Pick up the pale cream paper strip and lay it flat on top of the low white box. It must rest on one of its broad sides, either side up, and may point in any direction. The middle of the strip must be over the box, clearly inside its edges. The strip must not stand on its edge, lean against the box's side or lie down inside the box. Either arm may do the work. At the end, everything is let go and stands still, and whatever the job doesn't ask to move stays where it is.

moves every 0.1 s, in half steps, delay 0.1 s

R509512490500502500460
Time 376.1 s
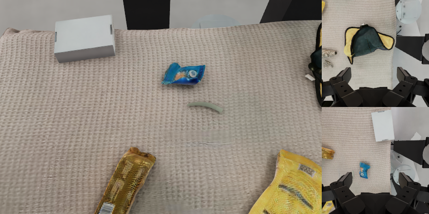C563 R486563353500600500502500600085e487479472 L609563352500600500501500600085e611479471

R519522483500502500460
R538548464500504500460
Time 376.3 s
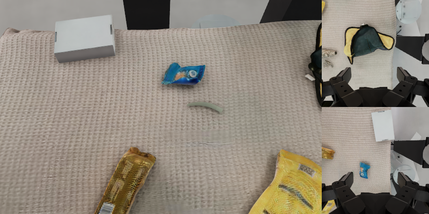C563 R486563353500600500502500600076e487479472 L609563352500600500501500600085e611479471

R555570449502506500465
R574598434502510498474
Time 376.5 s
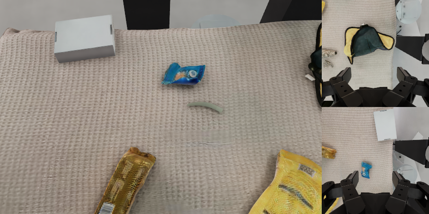C563 R487564351499600499502501600058e487478469 L609563352500600500501500600085e611479471

R585618425504510498483
R589630419504512498492
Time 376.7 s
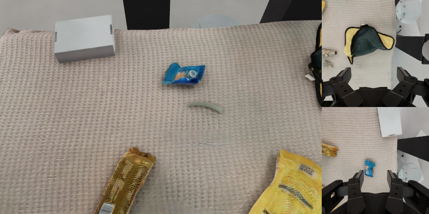C563 R492570346499600498504502600040e488476463 L609563352500600500501500600085e611479471

R591634417506512498500
R589634417506512498500
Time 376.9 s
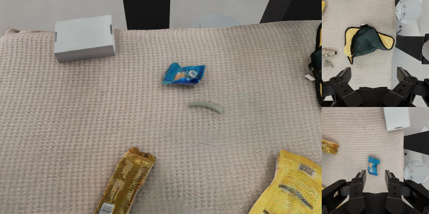C563 R498579341499600498506502600036e488473453 L609563352500600500501500600085e611479471

R589632413506514496500
R585636413506514496500
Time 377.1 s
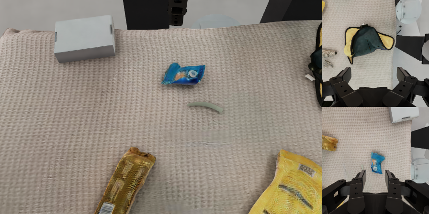C563 R504588336499600498508502600036e490471441 L609563352500600500501500600085e611479471

R581640415504514496500
R568638426504512498500
